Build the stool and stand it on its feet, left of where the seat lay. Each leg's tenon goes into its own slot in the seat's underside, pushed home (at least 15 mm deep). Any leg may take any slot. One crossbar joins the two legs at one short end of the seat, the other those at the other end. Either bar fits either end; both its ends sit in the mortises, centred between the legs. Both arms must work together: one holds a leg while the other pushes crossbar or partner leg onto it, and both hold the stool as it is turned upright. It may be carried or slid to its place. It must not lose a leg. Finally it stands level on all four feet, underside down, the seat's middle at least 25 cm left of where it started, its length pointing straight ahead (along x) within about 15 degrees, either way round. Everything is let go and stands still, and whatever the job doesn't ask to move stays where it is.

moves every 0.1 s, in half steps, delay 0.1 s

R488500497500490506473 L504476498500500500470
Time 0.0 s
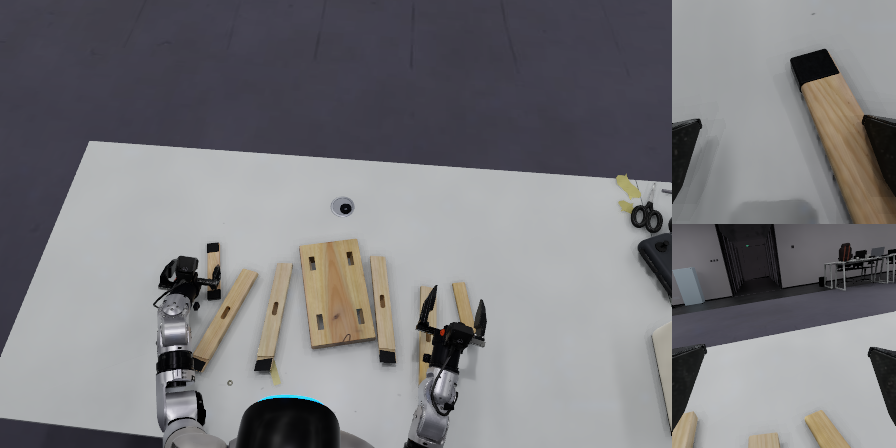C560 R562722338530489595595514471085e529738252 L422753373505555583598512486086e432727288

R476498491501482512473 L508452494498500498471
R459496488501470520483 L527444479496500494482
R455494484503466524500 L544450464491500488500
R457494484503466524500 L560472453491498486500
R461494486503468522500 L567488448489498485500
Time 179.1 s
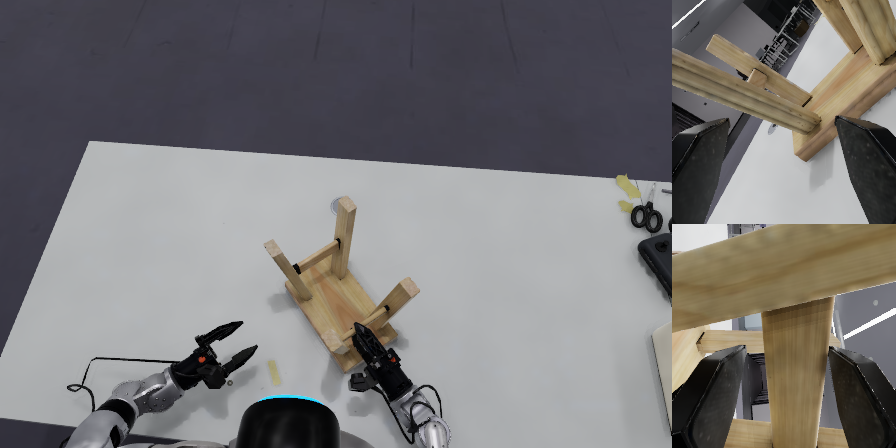C560 R508724325445485582511401490043e542732244 L459727321582498557536579450056e408706268

R510496505500528498500 L472506493519488509500
R510498503500516496460 L478510495510490507500
R508500504500510498460 L480514495506492508500
R510502503500506498471 L490516499507498510500
R510502503500506498473 L500518498509502510500
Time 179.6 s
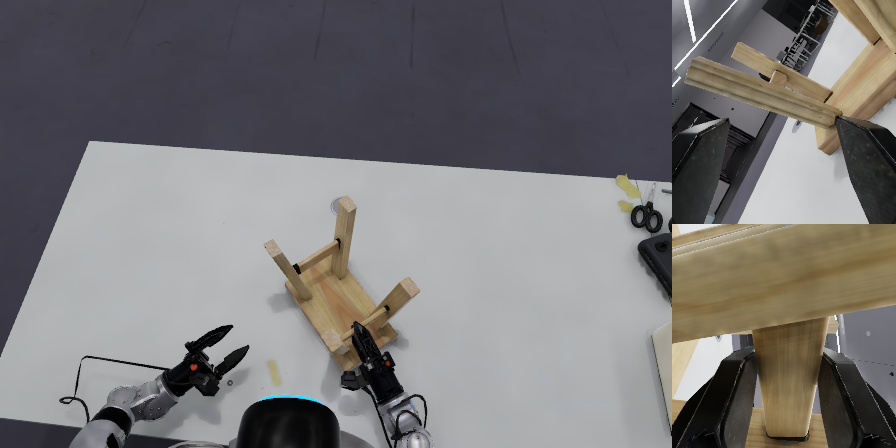C560 R509723326456486589510401489028e536733240 L456725319580491560538585463056e409707265

R516502499500494498473 L508520500511506511500
R522500495500484498473 L510520499513508513500
R530500490500470500490 L512520499517510515500
R533500488500464502490 L514520499517510515500
R533502488500458504490 L516520499519510515500
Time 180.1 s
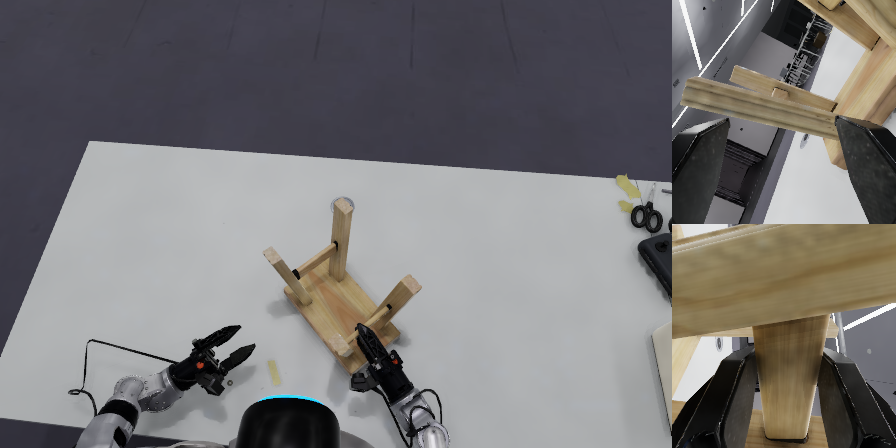C560 R511723325444486582509401490028e543731244 L460725319585487551531590471056e410711268

R536502490498460504490 L516518499519510515500
R536502492498460504490 L516518499519510515500
R534502492498460502490 L516518499519510515500
R530502494496460502490 L516518499519512515500
R526504493496460502490 L516518501519510515500
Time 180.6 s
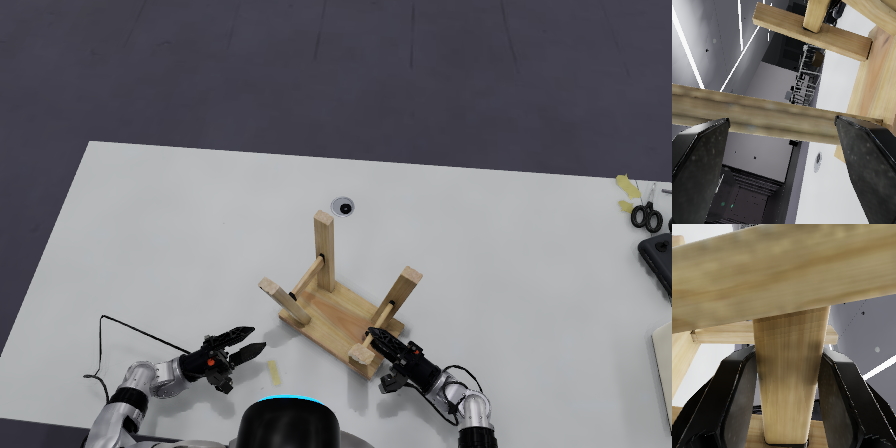C560 R516723323419486557512401493028e556724257 L465726318591485539523596484056e412714272

R522504495496474502490 L508518502511506511500
R520504497496478502490 L506518502509504510500
R518504499498478500490 L504516502511504509500
R516506501498478498490 L508516500511504509500
R516506501498482498490 L508518500511504509500
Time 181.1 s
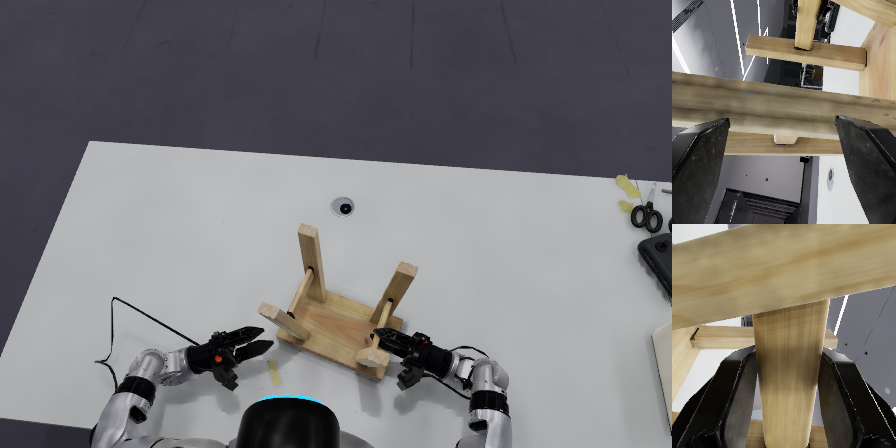C560 R518723322408485536515401497028e559719270 L469726318594486530517598493056e414715276

R514506503498486498490 L508516502511504509500
R512506503500492498490 L506514502509504510500
R510506501e509478512 L502516502506502508500
R510504501e510484501 L498516502
R508504504 L496516502
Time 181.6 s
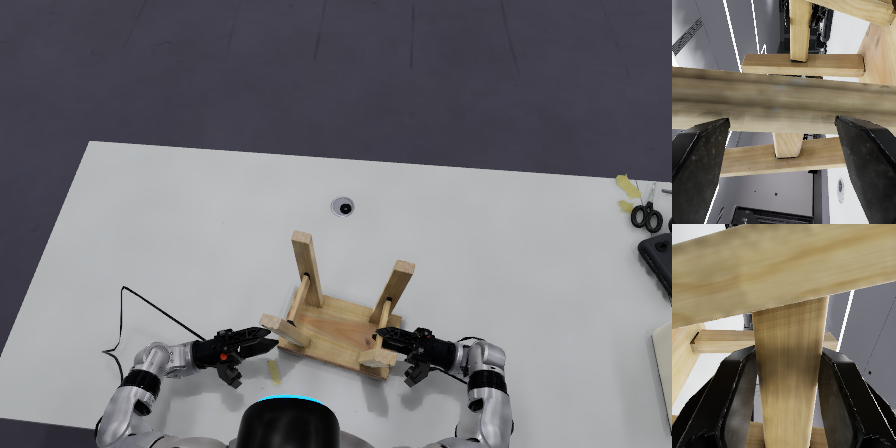C560 R519723321405485526516401499028e559715277 L471727318596487524513599500056e415716278

R506504506 L494514502498496504500
R506504506 L494512502498496504500
R506504506 L494512502
R508504506 L494512502
R506504506 L494510502
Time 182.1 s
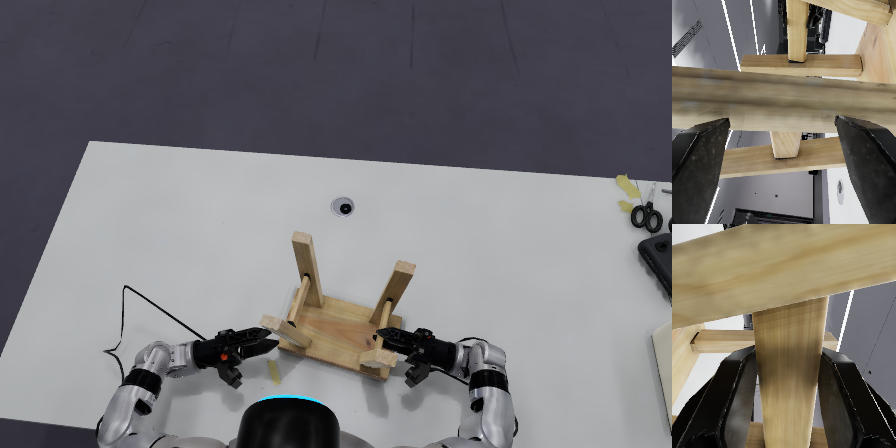C560 R519723321405484526516401499028e559714277 L471727318596488523513599500056e416716278

R506504506500506496490 L494510502
R506504508500506496490 L494510502
R508502506 L494510502
R508504506 L494510502
R508504506 L494508502
R508504506 L494508500
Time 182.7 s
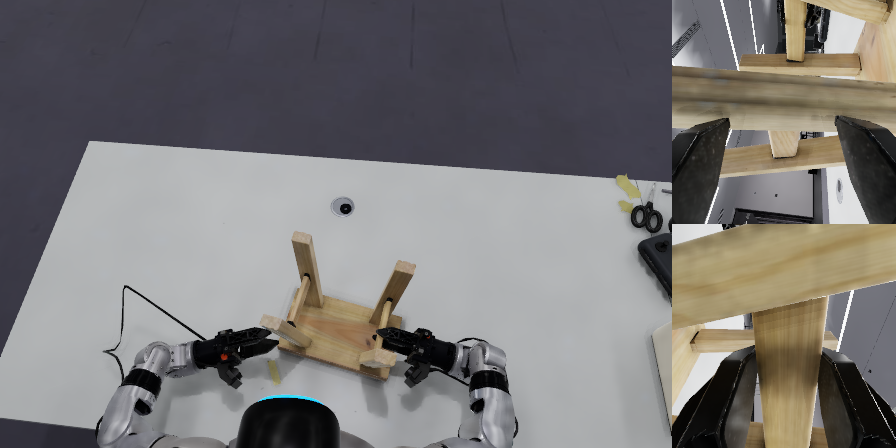C560 R519723321405484526516401499028e560714276 L471728318596488524512599500056e416716279

R508504506 L494508500
R508504506502504498515 L495506518498500502500
R508504506502504498515 L496504536498504502500
R506504506502514498513 L503508548498508502500
R507494510504528500500 L507516548494512504500
R505490512506538500500 L516520539494514506500
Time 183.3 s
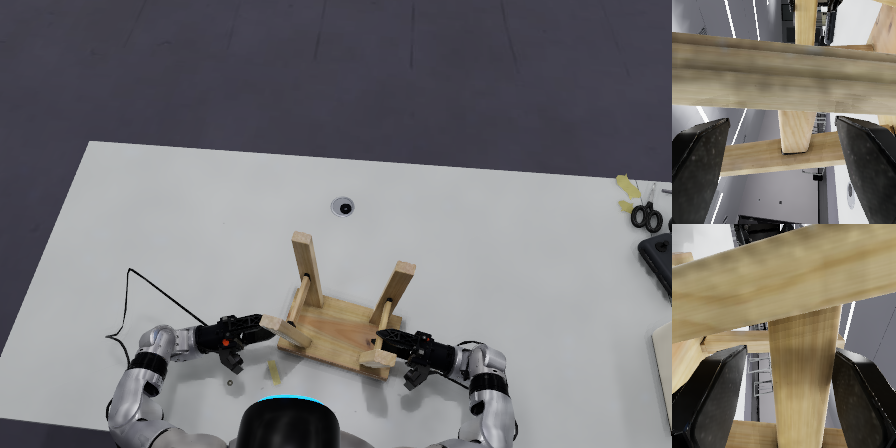C560 R519725320405485529516401502042e560715274 L472725325597485519514599502056e419715286

R505486516508540498500 L520524529492514508500
R505486518508530496500e510502453 L513524513494508508500
R507486518508524496500e509496472 L512522505496506508500
R509488516506518498500 L514514503498508506500
R513488515506518502500 L520508503500510504500
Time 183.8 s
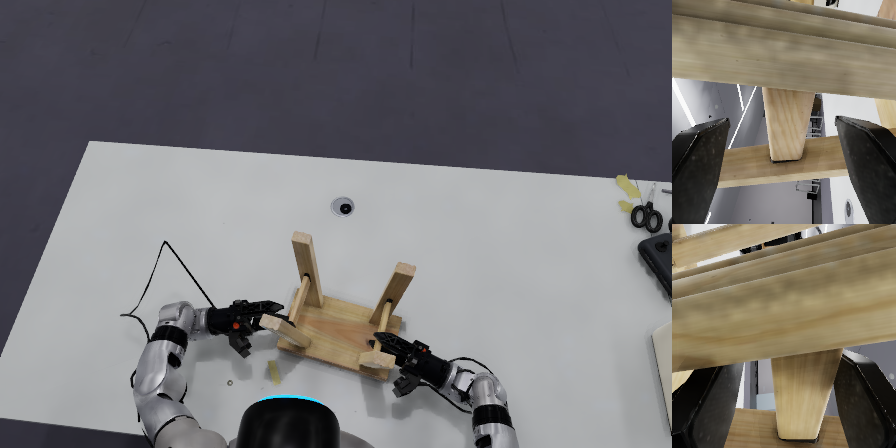C560 R517725320412487546514401499043e561717263 L477726330599487510513599498056e428713297

R513488513506512500500 L512512501498506504500
R513488513506510500500 L508512500498504504500
R513490513506508500500 L510508499500504504500
R515490513506508500500 L512506499500506504500
R515490513506508500500 L508508500500504504500
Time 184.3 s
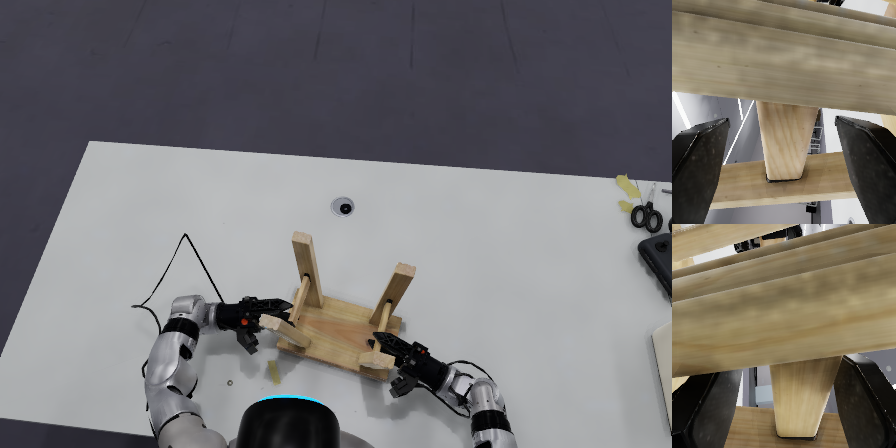C560 R517725320414487549514401498043e561718261 L480726330599487505513599497056e432712300

R515490513506508500500 L508510500500504506500
R515490513506508500500 L506508500500504506500e509488512
R515490513506508500460 L504506500502504504460e507488510
R515490513506508500460 L500506502502500502460
R513500509502508496471 L496508502500498502460
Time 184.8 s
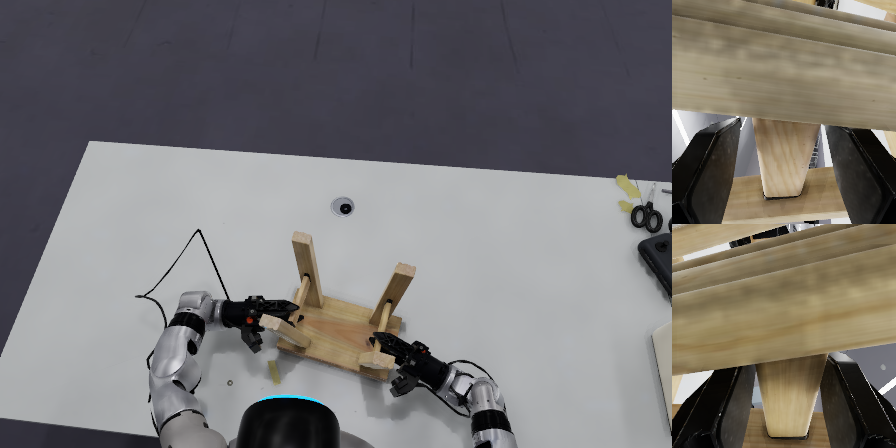C560 R517723320414484549516401497029e561717261 L483726330599488501512599496036e434711302

R511502509502506496473 L496504502500498502472
R510502507502506496473 L496504502502498502472
R508502508500504498473 L496504502502498502472
R508502508 L496504502
R508502506 L496504502
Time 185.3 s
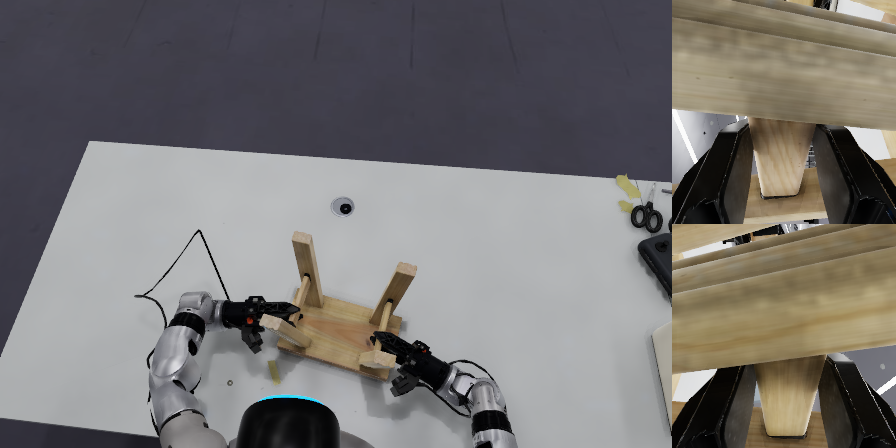C560 R518723321414485549516401496028e561717261 L483727330599488502512599496028e434711302

R506502506 L496504502
R506502506 L496504502
R506502506 L496504502
R506502506 L496504502
R506502506 L496504502
R506502506 L496504502
R506502506 L496504502
R506502506 L496504502
R506502506 L496504502
R506502504 L496504502
R500484502496502498490 L492488498494498502490
R496466500490502499490 L488472495488498503490
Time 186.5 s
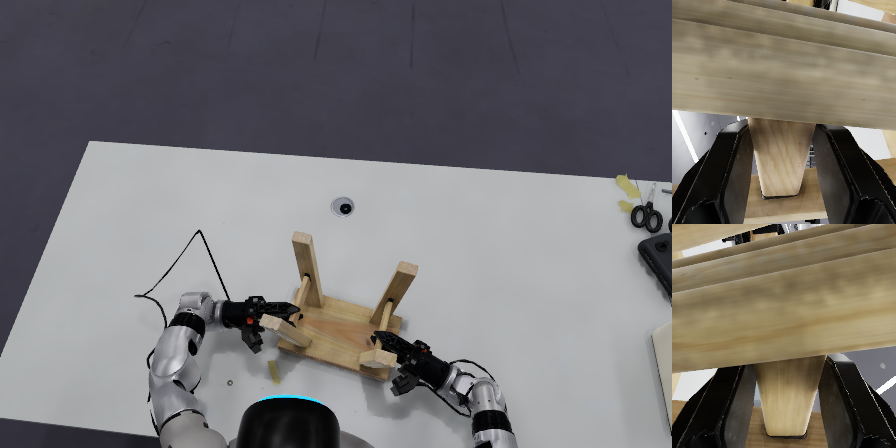C560 R518723321415485550515401497028e562717261 L483727330599488502512599497028e433711302

R490452497476498501490 L481460489474496501490
R488442497468496506490 L477454489464494500490
R486442501462496510490 L477454489458492498490
R486448503461498514490 L477458489456492498490
R488454505459498516490 L480462491456492498490
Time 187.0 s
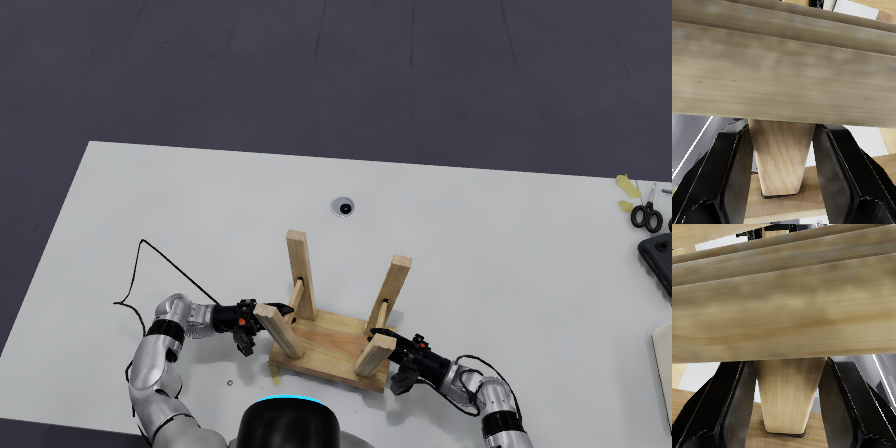C560 R515718321413501549511403520028e566708259 L480722327600495507506597475028e426709297

R490460507459498514490 L481468491454490498490
R492466508457500514490 L484474493452490499490
R492474508455500514490 L486480493450490499490
R495480510455500514490 L488486495450490501490
R495482510455500514490 L488488497450490501490
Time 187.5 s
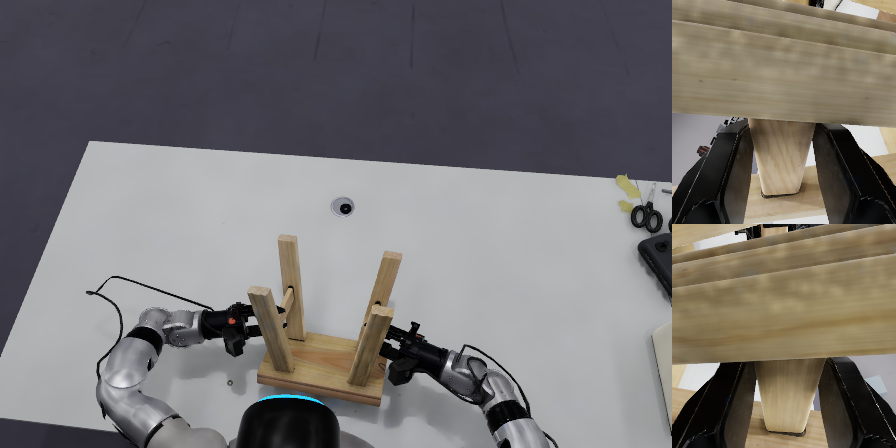C560 R513713322411512544515416552028e568698262 L477717326599503512504584445028e418699294

R494486508455500514490 L488490493450492501490
R494488506455500512490 L488492493450492501490
R492490504455498514490 L485494491450492501490
R492494504455498512490 L487494491450492503490
R494494506457500512490 L490494493452492503490
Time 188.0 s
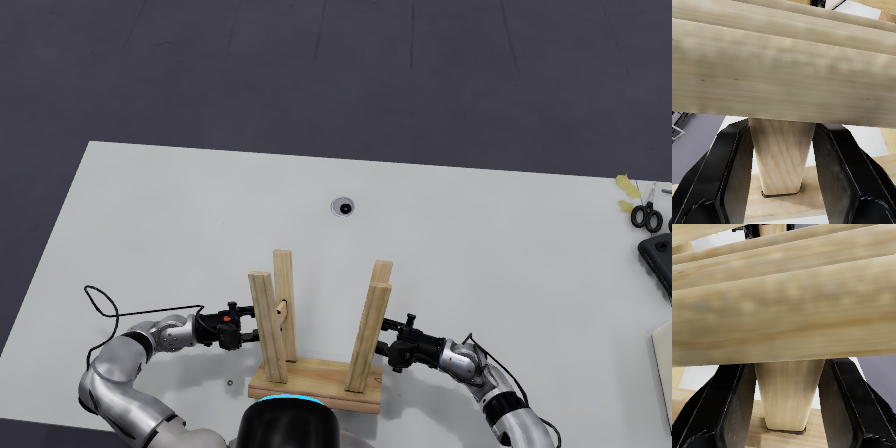C560 R511714324409520536518440578028e568695264 L475716325598514514503560420028e416689293

R496494508457500512490 L492492496452492505490
R498496508457502512490 L494492498452494505490e485480473
R498496508457502512490 L494492500452494505490e482484469
R498496506457502512490 L496490500452494505490
R500496506457502512490 L498490500454496504490
